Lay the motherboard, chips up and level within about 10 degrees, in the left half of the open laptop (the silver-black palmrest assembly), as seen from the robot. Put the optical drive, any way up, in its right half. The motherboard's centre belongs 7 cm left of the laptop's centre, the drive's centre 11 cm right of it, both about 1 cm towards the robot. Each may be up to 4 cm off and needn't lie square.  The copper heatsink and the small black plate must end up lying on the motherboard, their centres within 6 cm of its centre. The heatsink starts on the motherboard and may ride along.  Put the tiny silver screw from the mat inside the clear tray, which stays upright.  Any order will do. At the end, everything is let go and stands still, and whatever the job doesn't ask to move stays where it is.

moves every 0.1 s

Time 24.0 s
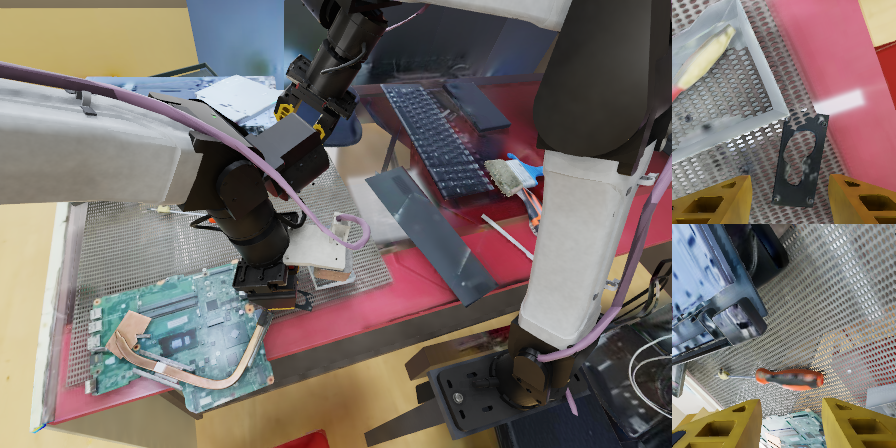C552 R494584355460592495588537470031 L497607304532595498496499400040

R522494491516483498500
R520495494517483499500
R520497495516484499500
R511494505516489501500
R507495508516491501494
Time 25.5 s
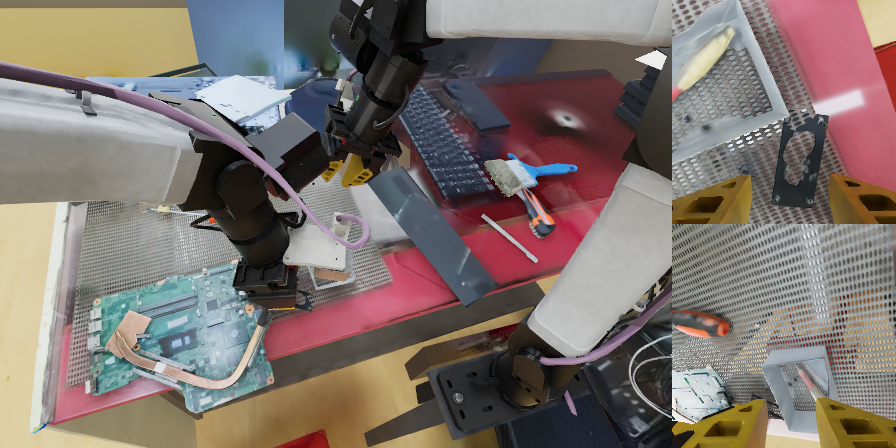C552 R511590339471595487595530507025 L497607304532595498496499400040

R497492518513500503500
R495491519513501503500
R495491520513501503500
R495491520513502503500
R495491520513502503500
R495491520513502503500
R495491520513502503500
R495491520513502503500
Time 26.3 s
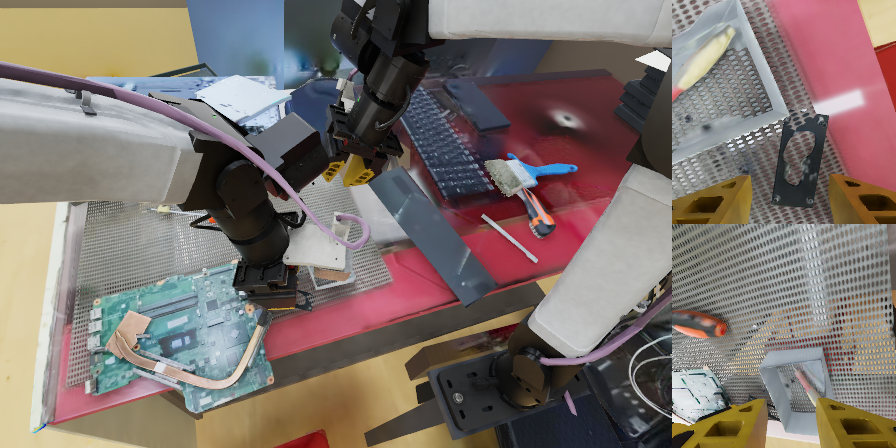C552 R511589340471595489595530509025 L497606304532595498496499400040

R495492518512502503500
R495495514509501503500
R495499510506501502500
R496501507503501502500
R496501506503501501500
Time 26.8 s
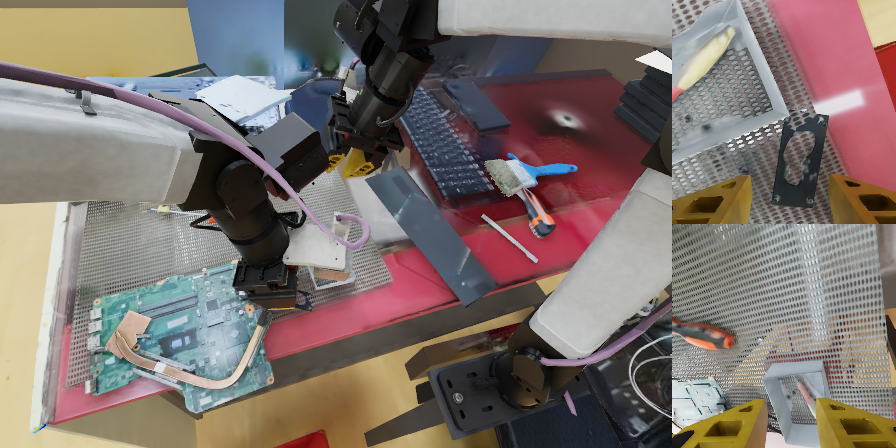C552 R511588342470595495595530510025 L497606304532595498496499400040

R496500506503501502500
R496500506502501502500
R495500506502501502500
R496500506502501502500
R496500506502501502500
R496500506502501502500
R496500506502501502500
R496500506502501502500
R496500505
R497500503
R498500502
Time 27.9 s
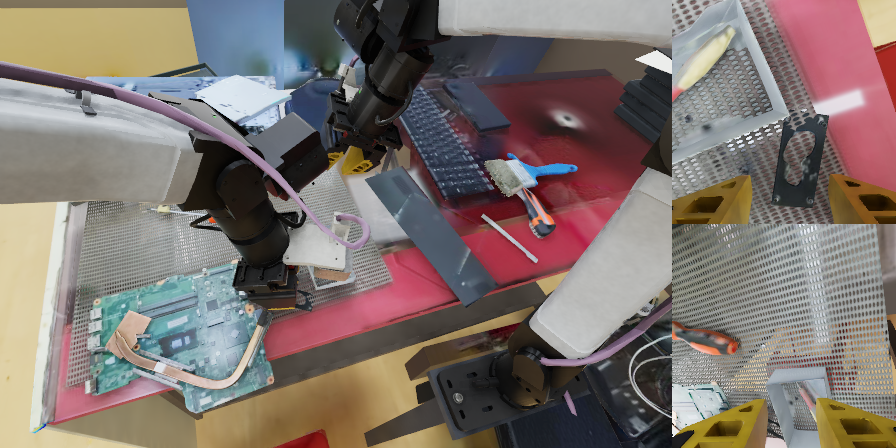C552 R510588343469595497594531511025 L497606304532595498496499400040

R498501501
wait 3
L501509497500498500500
L501519495500497500500
L500524495500497500500
L498527495499497501500
L499525497499497501500
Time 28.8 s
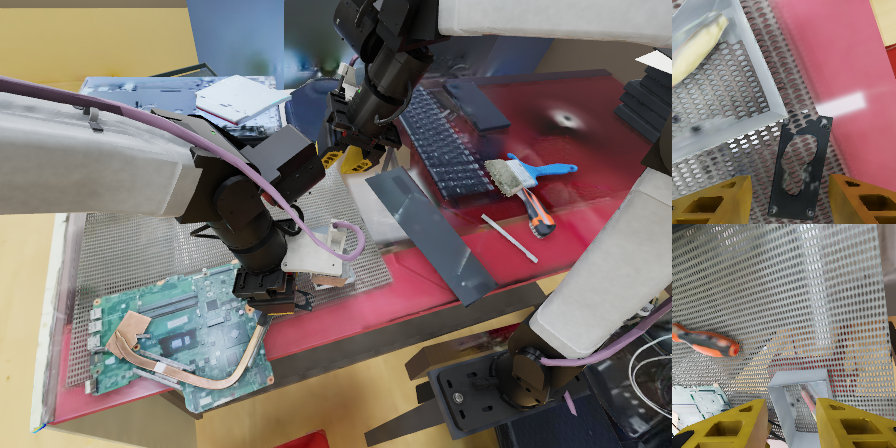C552 R510588344468595498594532510025 L497610304534594499497500400040

L500526498
L498525496498498502500
L497524494498498503500
L496518494497498503500
L496512494497498503500
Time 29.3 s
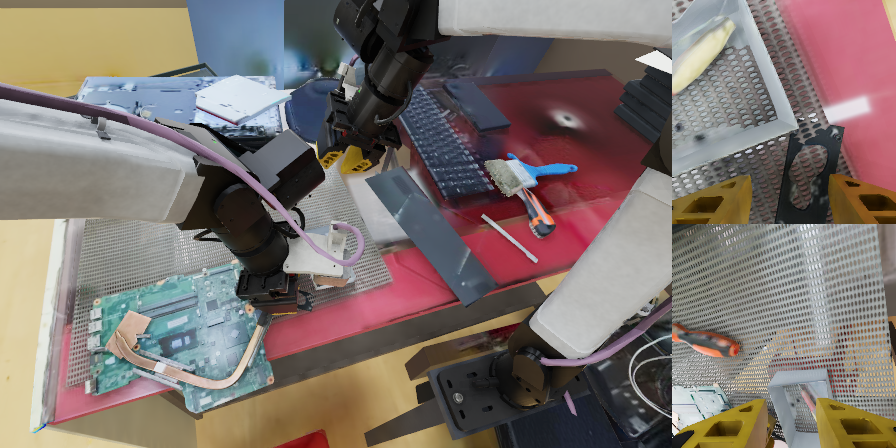C552 R510588344468595498594532510025 L498611305535594501498502400040

L496512494497498503495
L496512494497498503495
L496512494497498503494
L496512494497498503494
L496512494497498503494
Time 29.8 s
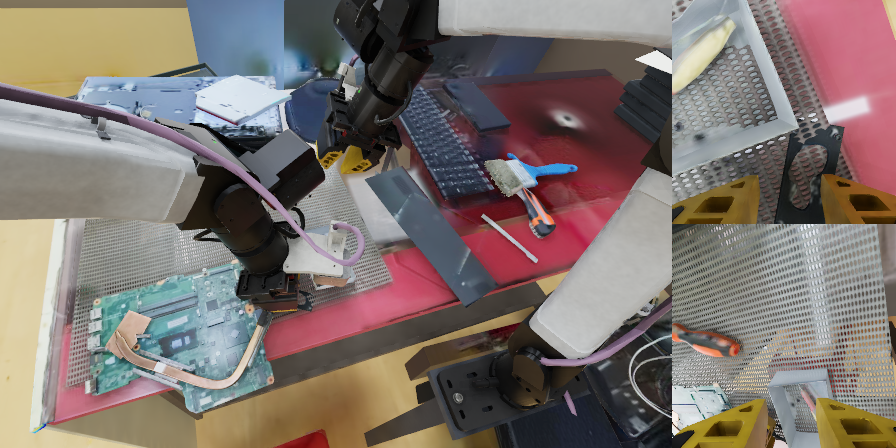C552 R510588344468595498594532510025 L498611305535594501499501400031

L496512494498499503494
L496512494498499503494
L497510495498500503494
L498508496499500502494
L498508497499500502494
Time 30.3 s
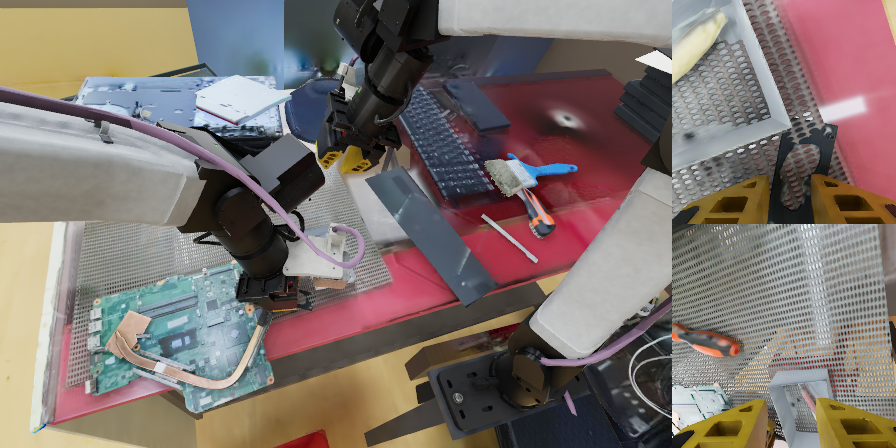C552 R510588344468595498594532510025 L497612304535594500500500400020

L497508497499500502494
L497508498499500502494
L497508498499500502494
L497508498499500502495
L497508498499500502495
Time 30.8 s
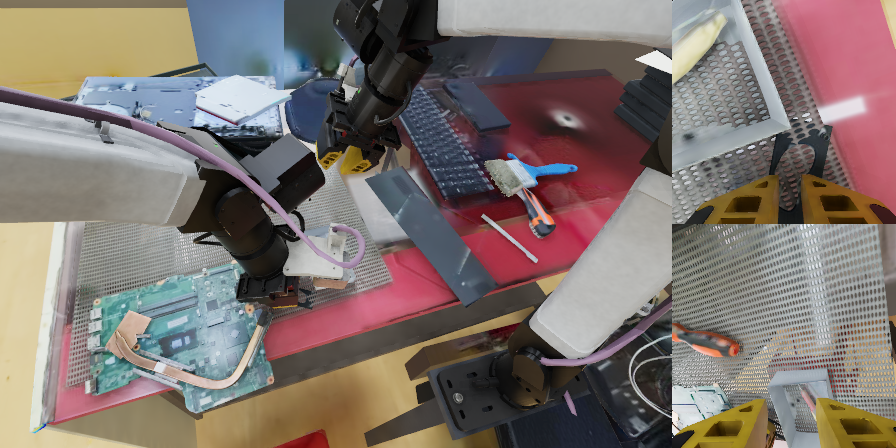C552 R510588344468595498594532510025 L498612304535594500500500400010

L497508498499500502495
L497508498500500502495
L497508498500500502495
L497508498
L496508498
L496508498
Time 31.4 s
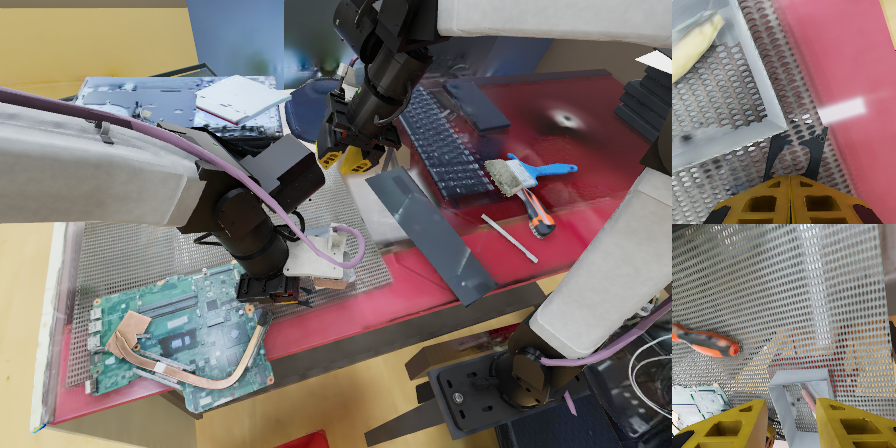C552 R510588344468595498594532510025 L498612304535594500500500400000

R496501497502492497500 L497501498501500501507
R491502494503485495500 L497494499502500500500
R489502493504480493500 L495480497504500497500
R487499494505478493500 L493465496506500494500
R491497496506480494500 L493457496507500493500
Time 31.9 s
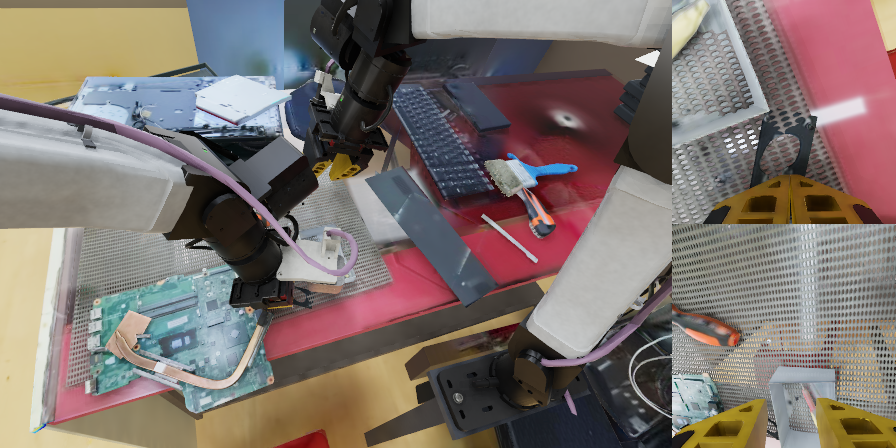C552 R506590341473596494592528526025 L495611302535593500500500400000

R494497497506480494500 L486455496506495494500
R495498496505480493500 L478458495505489495500
R494498496505481493500 L473467493503487497500
R494498496505481493500 L468474492502484499500
R495498495505481493500 L465478494501482500500
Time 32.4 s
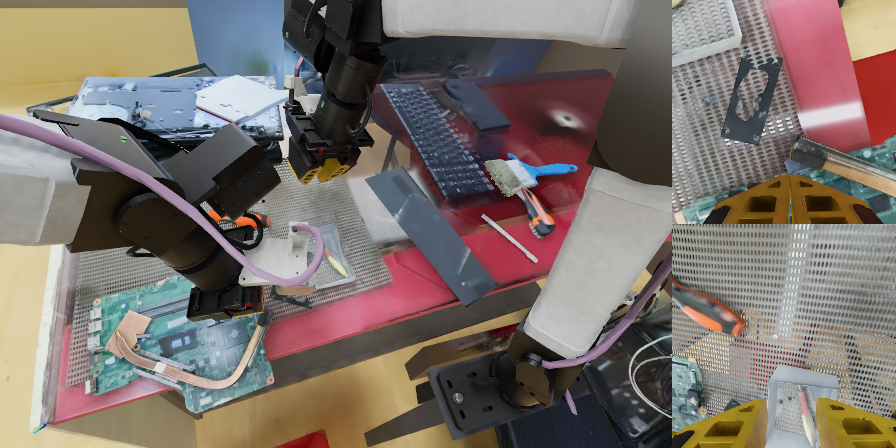C552 R502591340480598493586521547025 L485604295535594504511500401000

R495498496505481493500 L463481493501482500500
R494499496505479492500 L464486493501481500500
R493500495505476491500 L464492493500481500500
R493501495506474490500 L474504496501485500500
R494502494506473490500 L484512502503488499500
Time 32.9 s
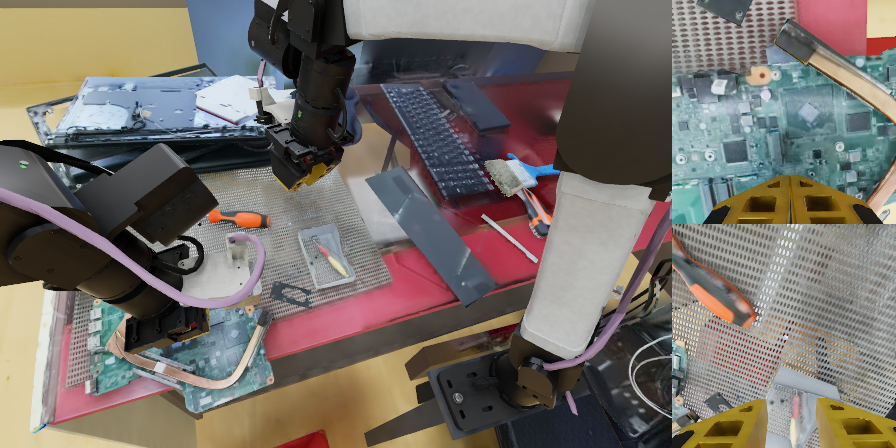C552 R498592338489599494572512569025 L470607288528596505531496405000

R494506494506473490500 L496506507505493497500
R493510494506474491500 L502496511506495496500
R496517497505480492500 L506489514506497495500
R499519499504486494500 L506488513506498495500
R501519503503491497500 L504488511505499496500
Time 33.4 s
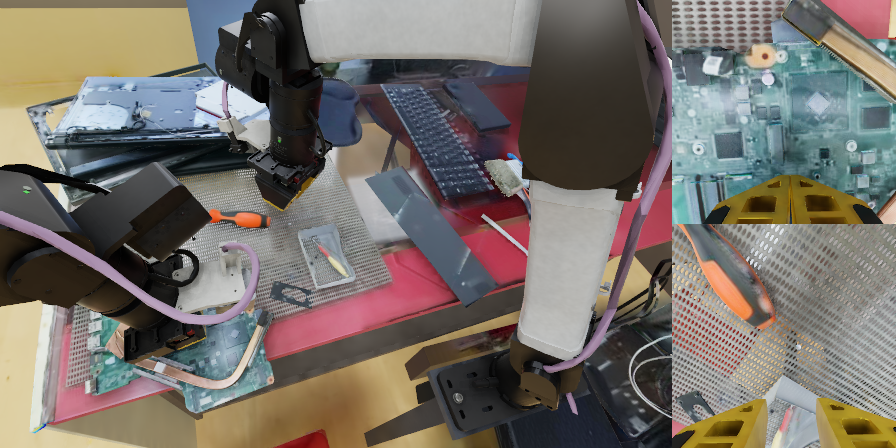C552 R495598335498600496553504584025 L469610288528596508535497406000

R502518503503493497500 L504489510504499497500
R501516502502495498500 L503489509504499497500
R500513502502495498500 L503489508504499497500
R500511501502496498500 L503489509504499497500
R500511501502496498500 L503489509504499497500
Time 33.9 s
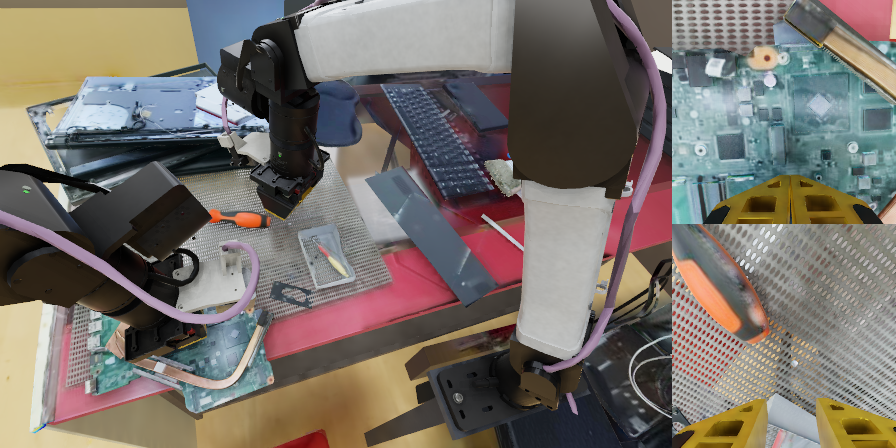C552 R495603336499600497550503586025 L469610289528596508535497406000

R500511500502496498500 L503489509504499497500
R501511500502496498500 L503489508504499497500
R501508500502497498500 L503489508504499497500
R501505500501497498500 L504489508504499497500
R501503500501498498500 L504489508504499497500
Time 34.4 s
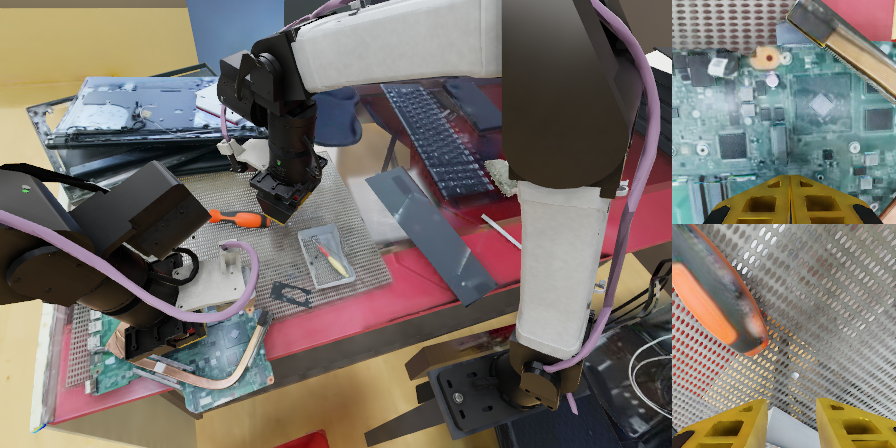C552 R494606336499600498549502587025 L469610289529596508535497406000

R502502500501498498500 L503489508504499497500
R502502500501498498500 L503489507504499497500
R502501500501498498500 L504489507504499497500
R502501500501498498500 L504489507504499497500
R502501500501498498500 L503489507504500497500
R502501500501498498500 L503489507504500497500
R502501499501498498500 L503489507504500497500
R502501499 L503489506504500497500
R502501499 L503489506504500497500
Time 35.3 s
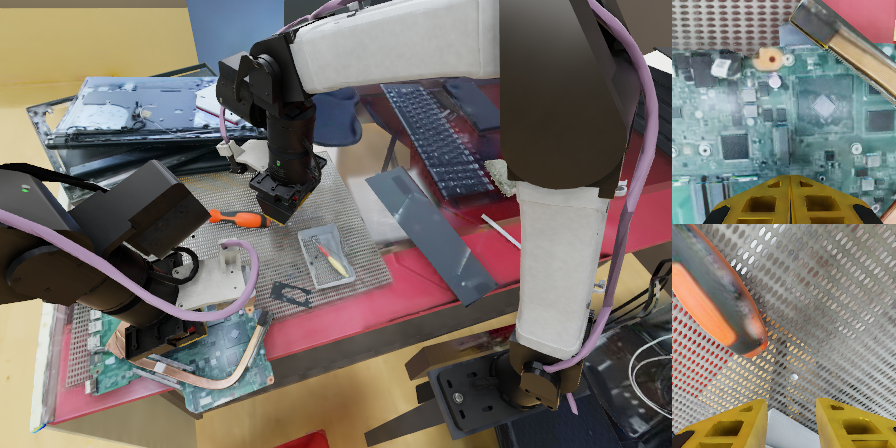C552 R494606336500600499548501588025 L469609289529595508536497407000

R502501499 L503489506504500497500
R502501499 L503489506503500498500
R503506499 L503480509506500495515
R503511499 L503472511508500492515
R503514500 L494472517510499487523
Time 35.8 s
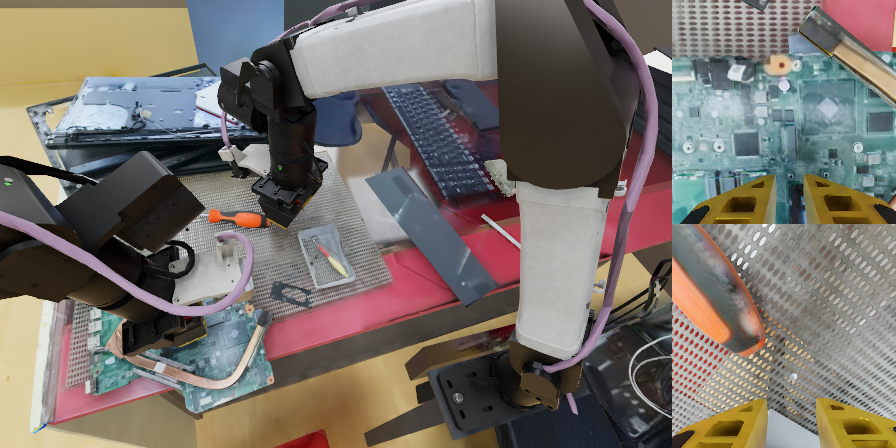C552 R496608335502600498547501588025 L469606291532594512537500407017

R501514501 L484478520509499482514
R499512502 L478492519507500482517
R499509503 L481500517506502482511
R498508503 L496506512507505485506
R498507503 L507509508507507489500
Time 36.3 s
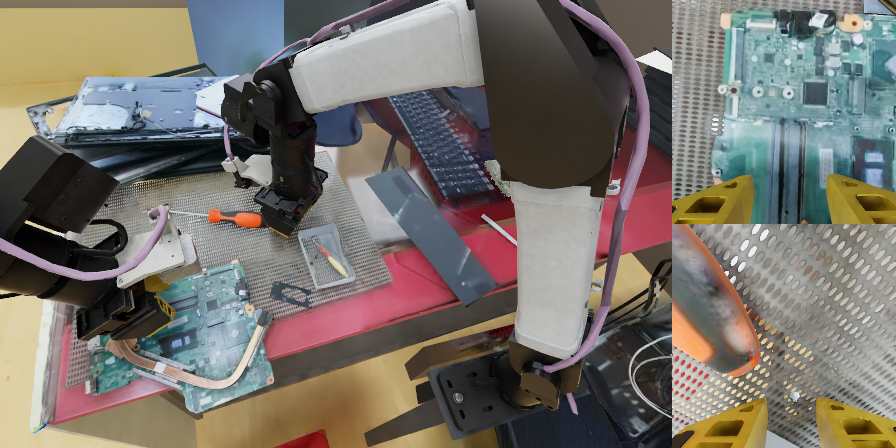C552 R496613335502600498547501588025 L458608296544588519544497410038

R499506503 L512504507507507492500
R499506502 L512506506505506494500
R499506502 L510507504504505495500
R500506502 L508506503503504496500
R500508502 L507506502503504497500
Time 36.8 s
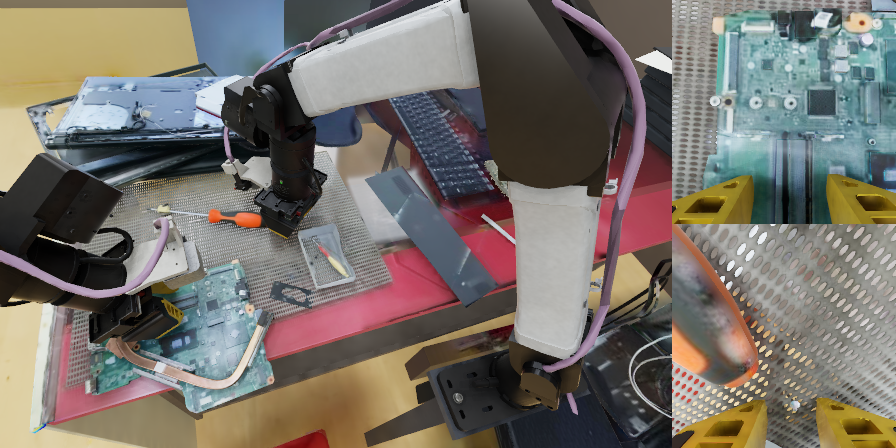C552 R496613335502600498547501588025 L459612298548585521541499409038

R499509502 L507506502502503497500
R500510502 L505509500501503497500
R500511502 L504510498500503498500
R500511502 L501510495
R501510501 L500510494498502501500
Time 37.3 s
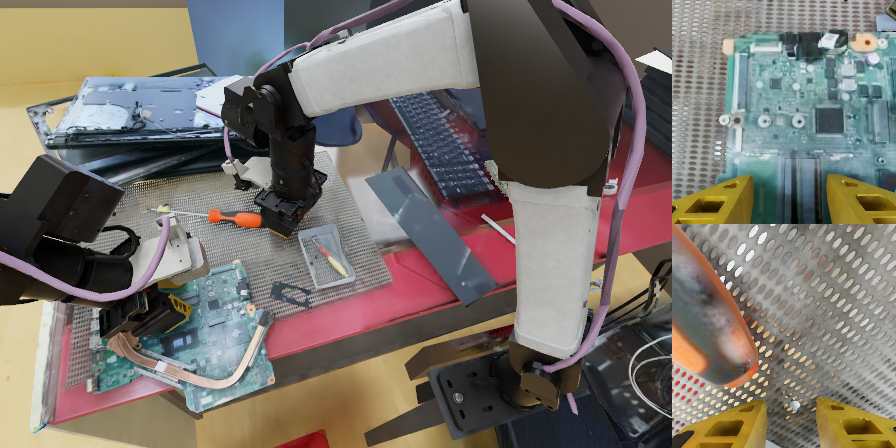C552 R496614335502600498547501588025 L461612300552582523540501408038

R501506501 L498506493498502502500
R501501501 L497503493498502502500
R500502502 L497503493498502502500
R500502502 L497503493498502502500
R500502502 L497503493498502502500
R500502502 L497503493498502502500
R500502502 L497503493498502502500
R499502502 L498503493498501502500
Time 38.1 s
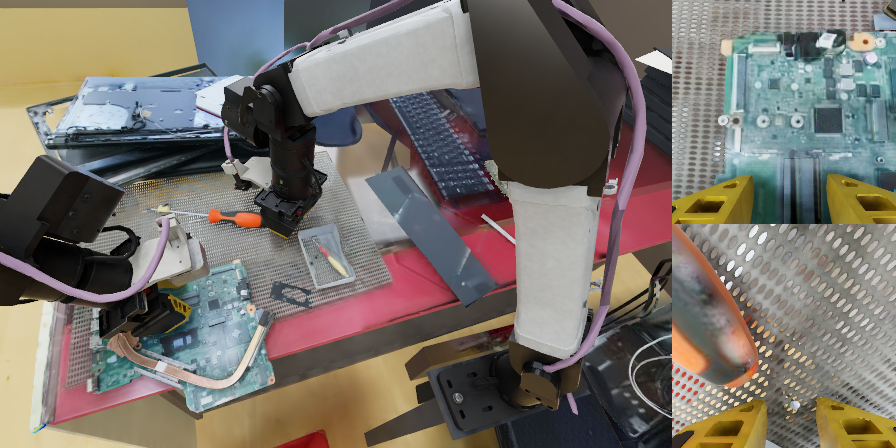C552 R496614335502600498547501588025 L461612299552582523539501408038

R499502502 L498503495
R500502502 L498503496
R500502502 L499503496
R500502502 L499502496
R500502502 L499502497
R500502502 L499503497
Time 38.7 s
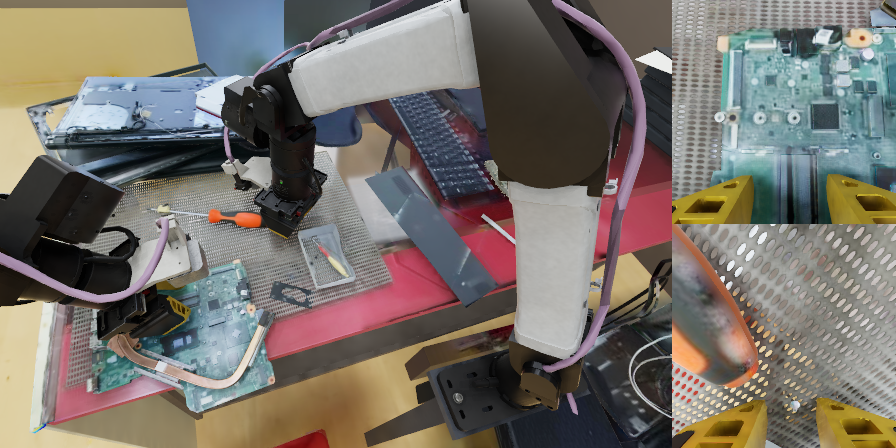C552 R496614335502600499547501588025 L461612299552583522539501408038

R500502502 L499502497
R500502502 L499503497
R500502502 L499502497
R500502502 L499503497
R500502502 L499502497
R500502502 L499502497
R500502502501500501476 L499503497499500501462
R500502502500500500476 L499502497499501501462
R500501502500500500491 L499503498499500501483
L499503498499500501483
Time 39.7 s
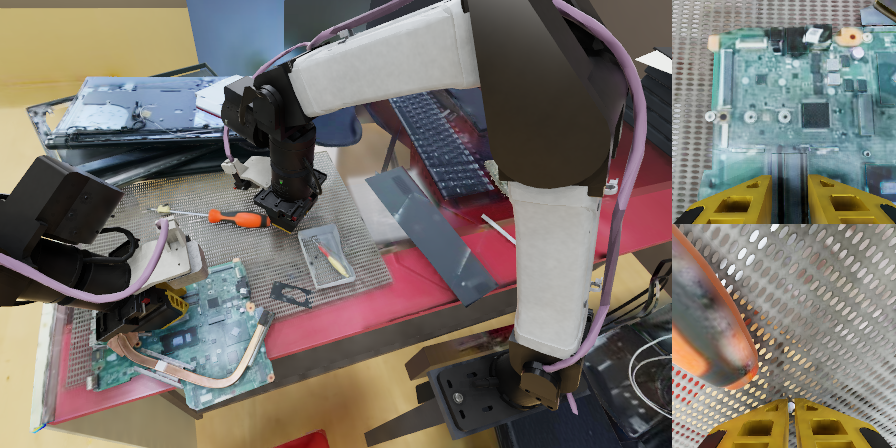C552 R495613335501600499547500588003 L461612298552583521538500408018

L499503499499500501483
L499503499
R500499502500501500498 L499501500
R500497502501501501498 L500498500501500500490
R499497502
R500497502
R500497502
R500497502
R500497502
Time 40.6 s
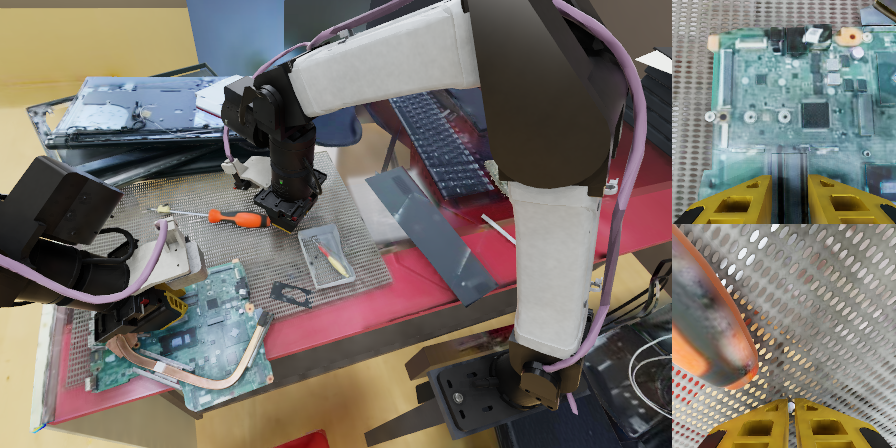C552 R495613335501600499547500588003 L461612298552583521538500408018

R499497502
R499497501
R499497501
R499497501
R499497502
R499497502
R500497502
R499497501
R495478504504500506498 L503485504504500497490
R492458507508500510498 L505470507508500494490
R494451504509503511498 L504457505506497495490
R496450501509505511498 L506446506503494496490
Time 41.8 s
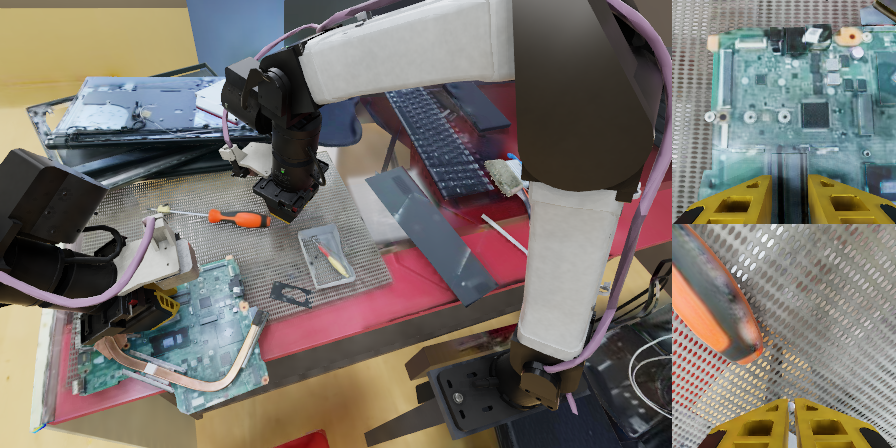C552 R494606336495600504547499588003 L459606296550583524539503408018

R501458496506507509498 L506442505499492498490
R503475495503506506498 L507453507499492497490
R508486488500511502498 L498457515499488497490
R513491482498515500498 L489461520498484498490
R514491480498516499498 L488461524499483497490
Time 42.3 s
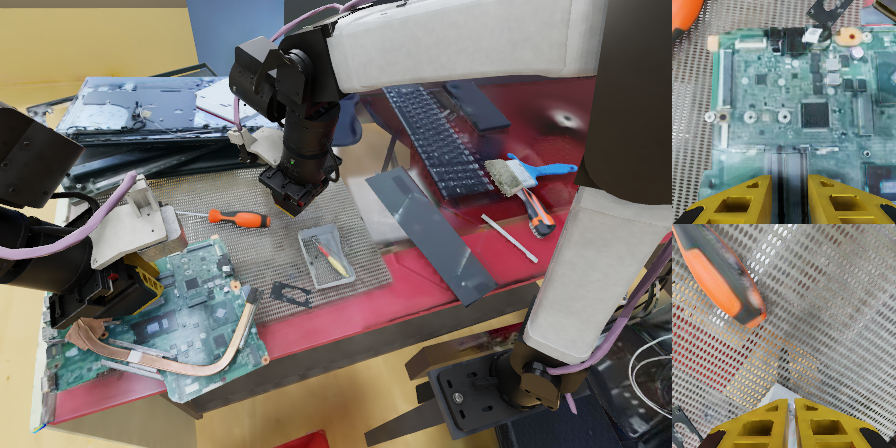C552 R498601333493600506556499583003 L457594297544586525549500413018

R515490479497518499498 L486457535502481496490
R516490480497519500498 L483459539504481495490
R517491479497519499498 L482462542504481495490
R518493478497520498498 L481464544504480495490
R516494478497520498498 L481467545504480495490
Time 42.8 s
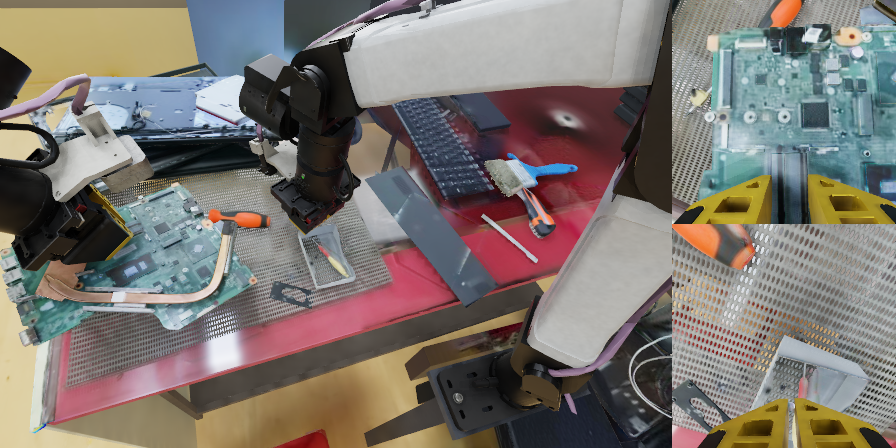C552 R504601325498600503572500569003 L448584308536586535568501427018

R516495479497519498498 L482469545504481495490
R515499482497517499498 L481473547505480495490
R513503484498515500498 L481475550505480495490
R511505486498512500498 L482477550505481495490
R505509489499509502498 L482481553506481496490
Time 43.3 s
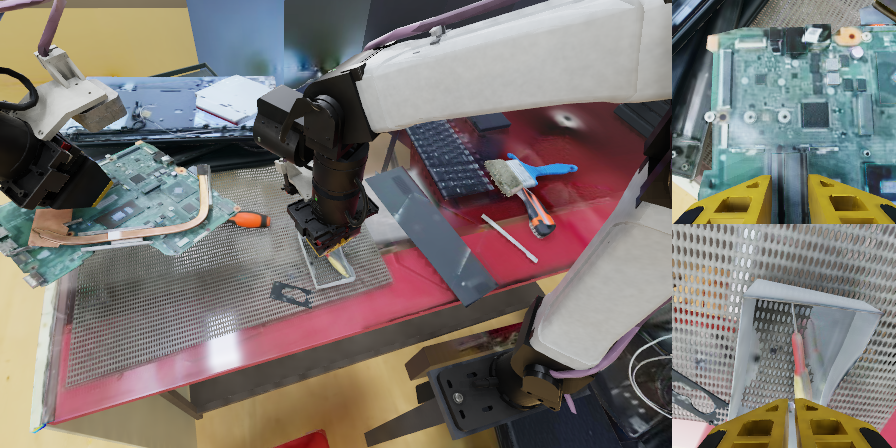C552 R511605319504600498583497556003 L438579321527587541583501445018

R499511493500508503498 L483483555507480496490
R497513495501507504498 L483486556507480496490
R494507498501505504498 L482486559508479496490
R493502499501503504498 L481485561509479496490
R493498500501502504498 L481483562510479496490
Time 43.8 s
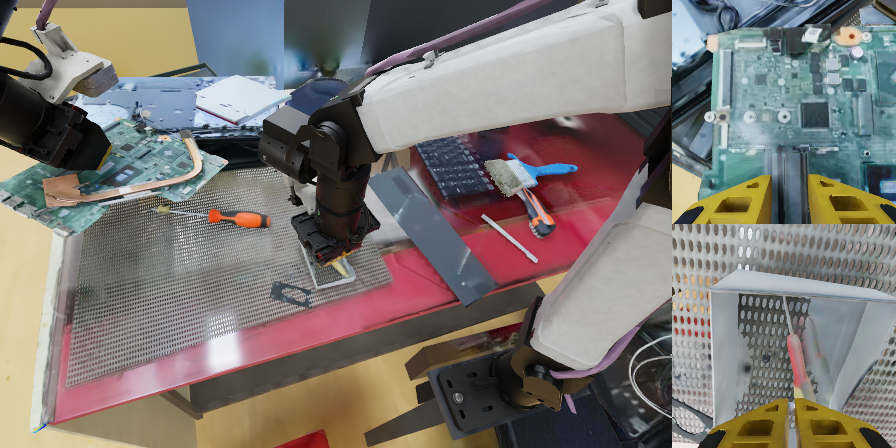C552 R512609317503600499586498551003 L431581335515588544594502465018

R494497499500501503498 L480483563511479496490
R496497498 L479483563511479496490
R497497497 L479485562510479496490
R497497497 L478485562510479497490
R497497497 L477486560509478497490
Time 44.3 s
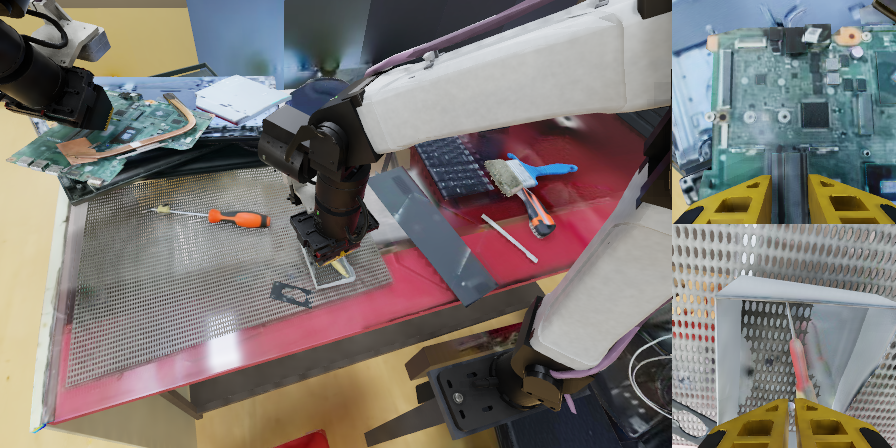C552 R511609318502600499586498551003 L423582352504587549599503487018

R497497497 L477487557509479497490
R497497497499501502514 L476489556508478497490
R497497498499501502510 L475491555508478498490
R498497499500501501507 L475491553508478498490
R498497499 L477499547506480498490
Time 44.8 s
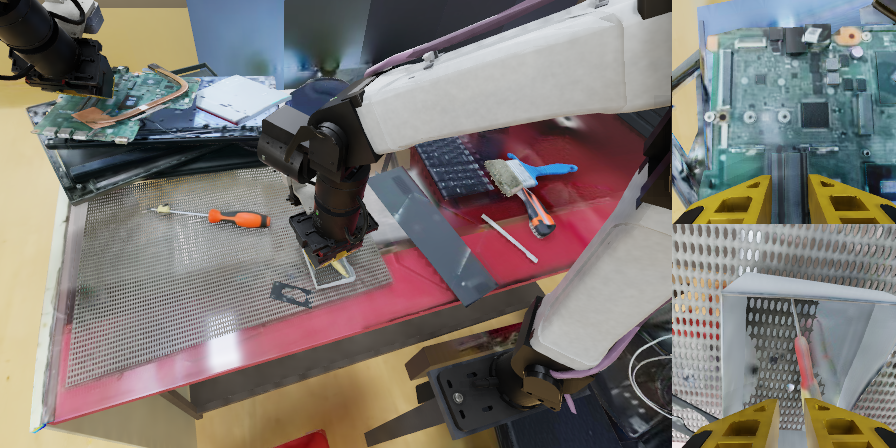C552 R511609317502600498586499550013 L416583370492586550599503510018

R498497500 L478506541504482498490
R496482502504500506500 L483512530502487497490
R493468505507500511500 L488515520501491497490
R492461506508500513500 L491512514501494497490
R501458510508501513506 L494509515503495497490
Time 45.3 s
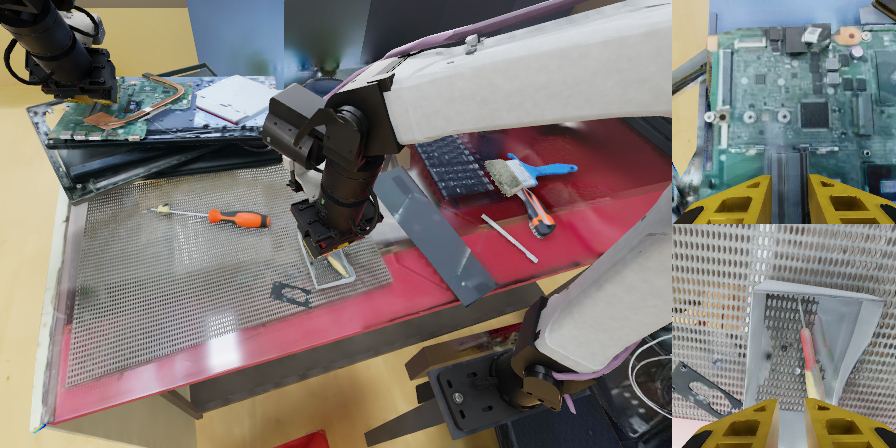C552 R509602318493600504586504550014 L412591375488589544598503521018

R512462513507502511506 L495511517503496497490
R517471512504502507500 L495513515503497497490
R528477514502503503511 L495512514503497498490
R534483514500502501511 L495510511502498498490
R540485515500503500506 L494509510502498499490
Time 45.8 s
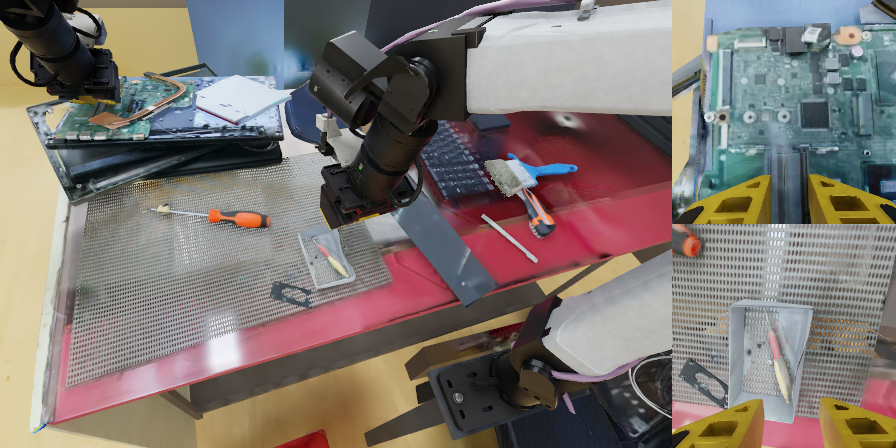C552 R517592324485598510589509545028 L412592376489589544598501522018

R542484514500502500511 L494509510
R541483513500501500511 L495509510
R540484513499500499506 L494509510
R540484513499500499511 L494509510502498499517
R539483513500500500511 L494509510502498499517
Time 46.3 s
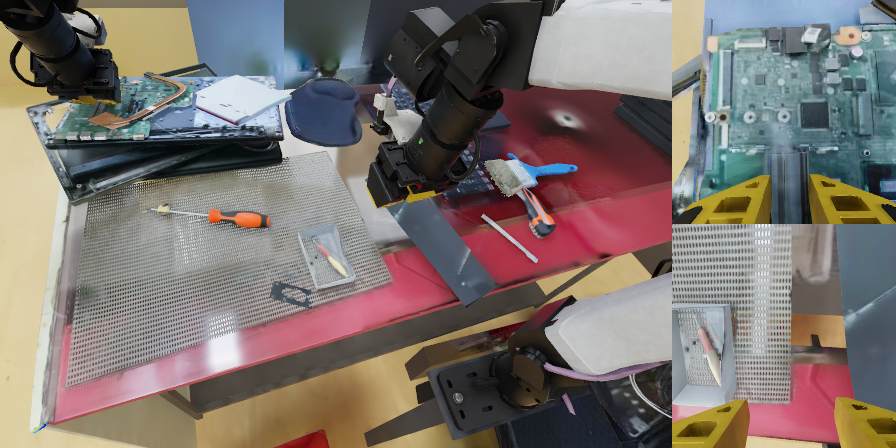C552 R534588331488599510592508538046 L412592376489589544598501522026

R537480514501500501506 L495509510502498499515
R536476516502500502511 L495497509504498499500
R535476517502499502511 L496484508507498499500
R533477516502499502506 L498474507508498499500
R522482510502498502500 L498473507509498499500
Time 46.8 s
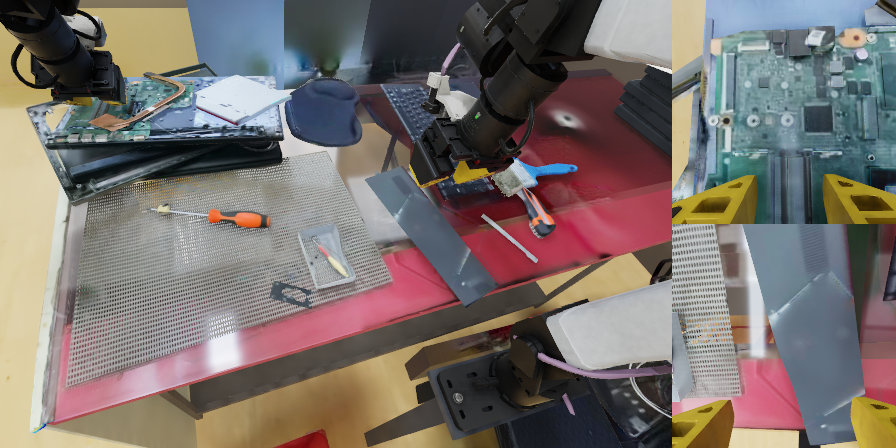C552 R550582338488599512595508532060 L411593377489589545597501523034

R510487505501496501500 L502469500508498499506
R502491501501496501500 L505467494508498499506
R499491501501497502500 L506466493508498499500
R498492502501498502500 L507467495508498499500
R498492502 L508471498508499499500
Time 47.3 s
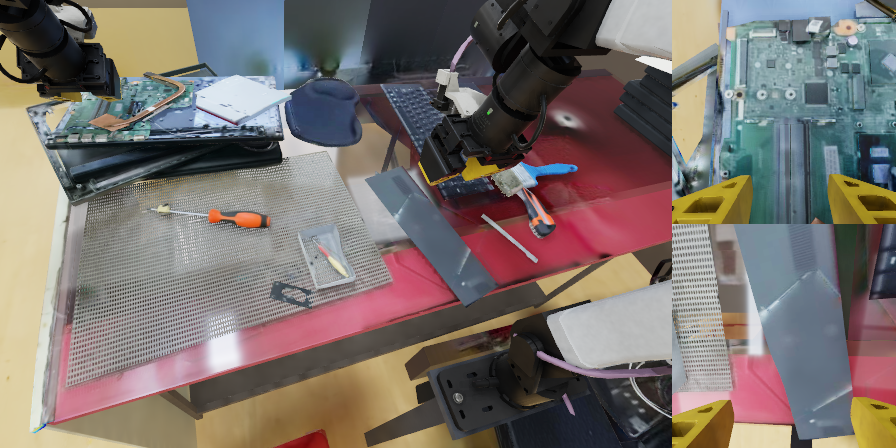C552 R552582338488599511594508533060 L412588372489588546597501523039

R498492503 L507476499507499499500
R498492503 L505479498506499500500
R498492503 L504478499506498500500
R498492503 L504476499507498500500
R498492503 L504476500507498499500
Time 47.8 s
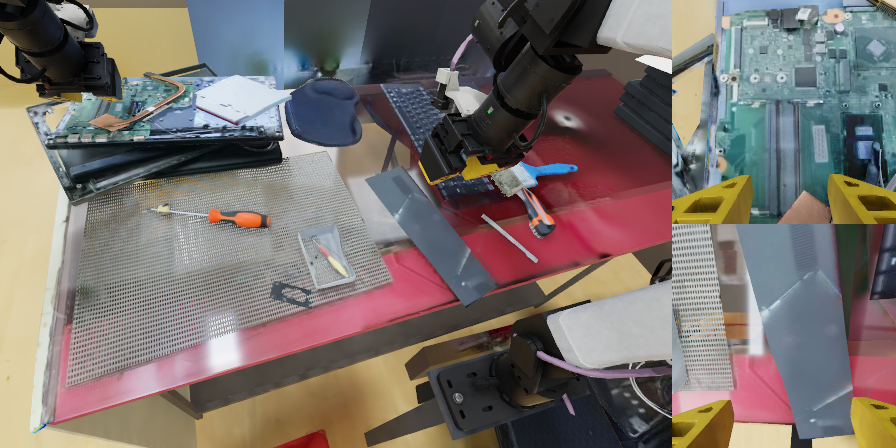C552 R551581338488599511594508534060 L414586370488588546597501523039

R499493503 L503478501507499499500
R500496501 L502479504507499499500
L501482505506499499500
L501482506506499499500
L501482506506499499500
L501482506506499499500
L501482506506499499500
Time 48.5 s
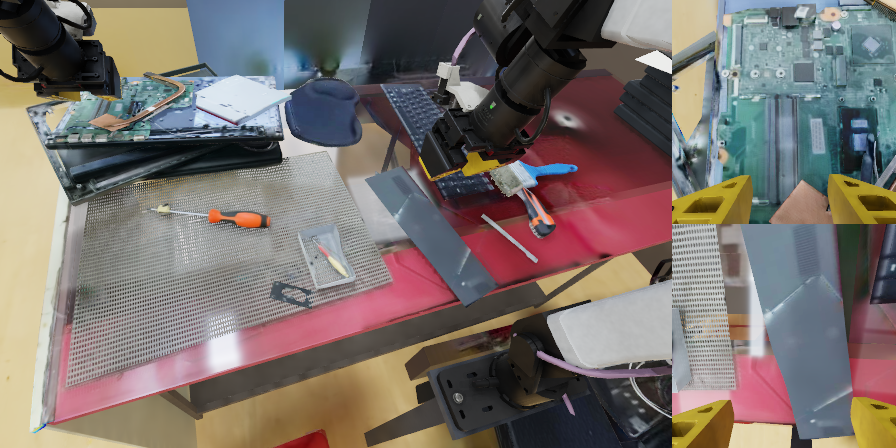C552 R551580339486598511593509535060 L415585369488588546597501523039

L501482506506499499500
L501482506506499500500
L501484506506499500500
L501487505505499500500
L501492504503500500500
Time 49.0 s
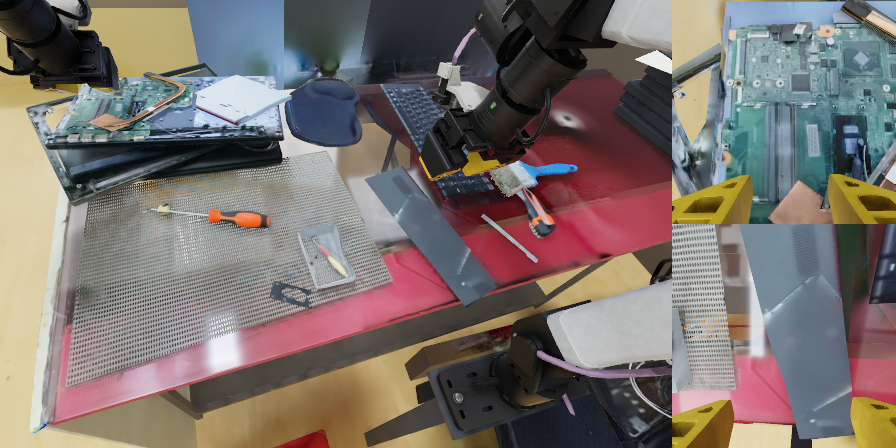C552 R551580339486598511593509535060 L415582370488586549597499524039

L501495503
L501496503
L501496503
L501496503
L501496503
L501496503
L501496503
L501496503
L501496502
L500497502
L500498501
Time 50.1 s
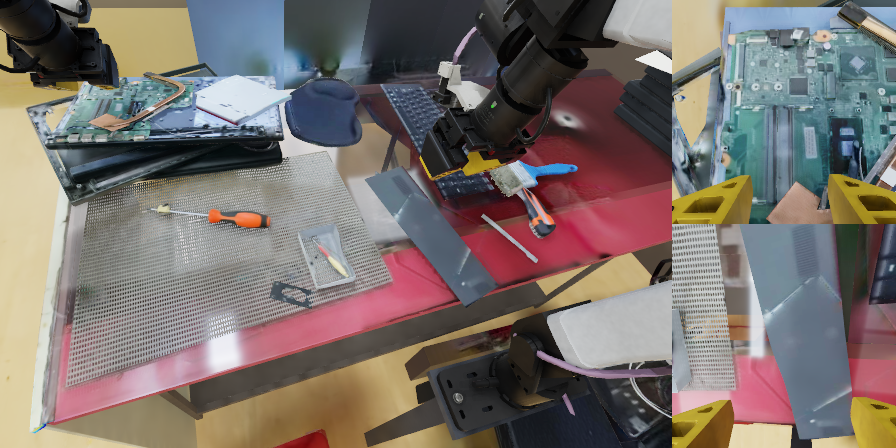C552 R551580339486598512593509535060 L415581370489586550597499524039

L500498501
hold
L500498501
L500498501
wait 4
L511502490500507501500
L522503481499515502500
L521504481498514502500
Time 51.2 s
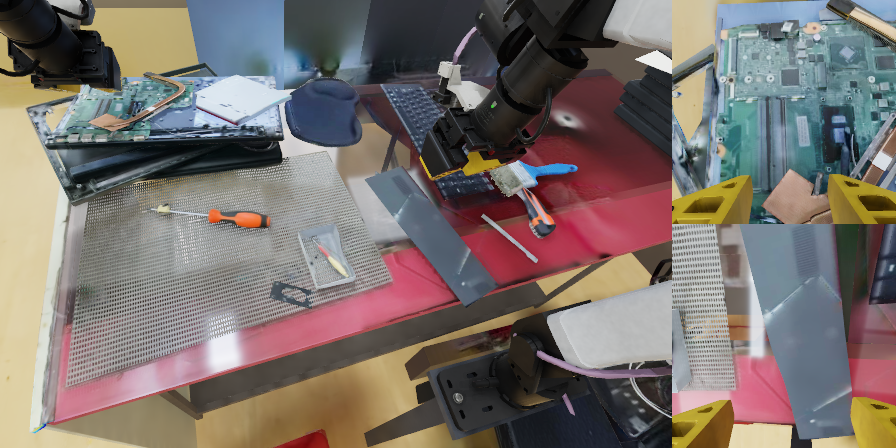C552 R551580339486598512593509535060 L418580367490586551598500519039

L527505479497519502500
L529509478497522502500
L522514478495518502500
L526513476495520502500
L530511475496523501500
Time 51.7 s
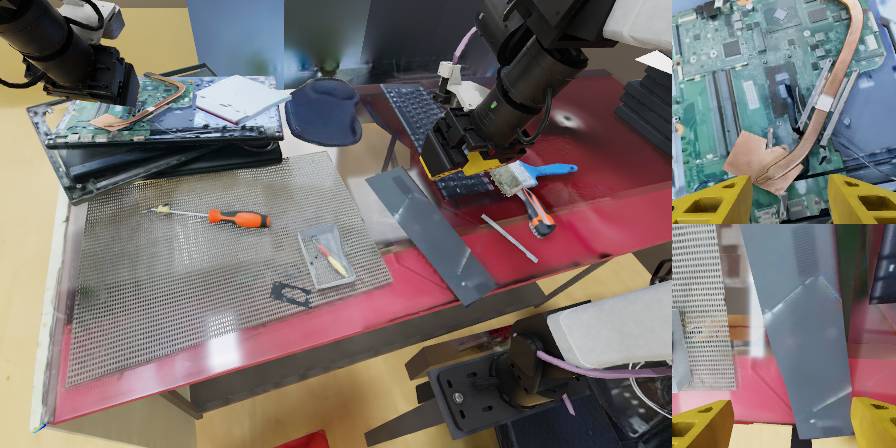C552 R551580339486598512593509535060 L427580360498586551600504498039

L523512478496518501500
L527511476496521501500
L530511475496523502500
L523513477495519501500
L527513474495521501500
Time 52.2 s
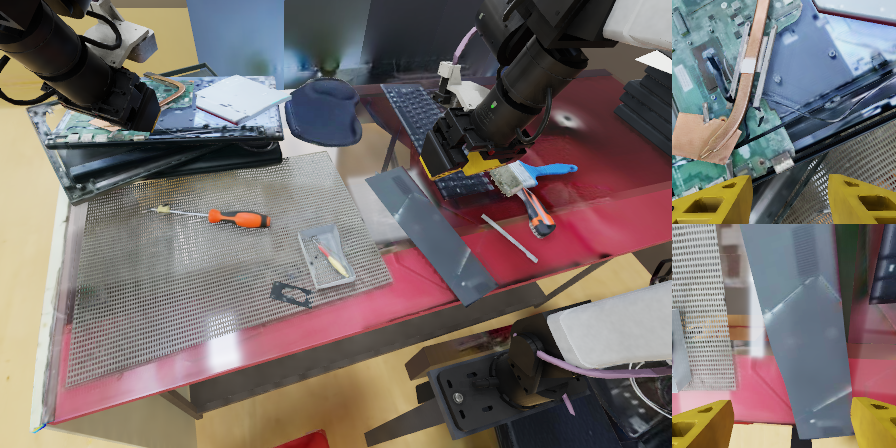C552 R551580339486598512593509535060 L437581352506587548597507475039

L529513471495522502500
L522514475495518502500
L527513472495520502500
L528514470494522502500
L520514474494518501500
